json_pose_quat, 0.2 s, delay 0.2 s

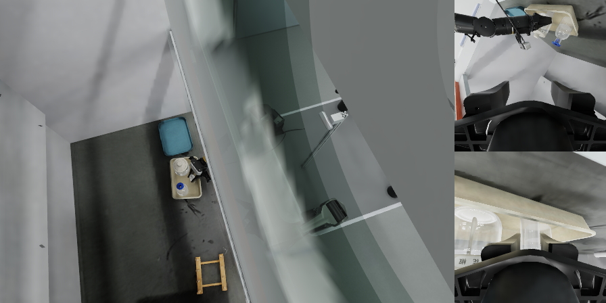R 565 -104 50, 75 25 -61, -32 95 0, 26. L 428 148 248, 48 -86 -20, 72 51 -47, 66. Camera 522 328 1325, -13 -37 -92, -94 33 0
{"right": {"position": [0.565, -0.104, 0.050], "rotation": [0.438, -0.143, 0.885, 0.071], "gripper": 0.026}, "left": {"position": [0.428, 0.148, 0.248], "rotation": [0.449, 0.213, 0.744, -0.447], "gripper": 0.066}}

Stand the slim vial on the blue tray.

{"right": {"position": [0.568, -0.116, 0.148], "rotation": [0.437, -0.133, 0.887, 0.067], "gripper": 0.021}, "left": {"rotation": [0.450, 0.213, 0.743, -0.447]}}
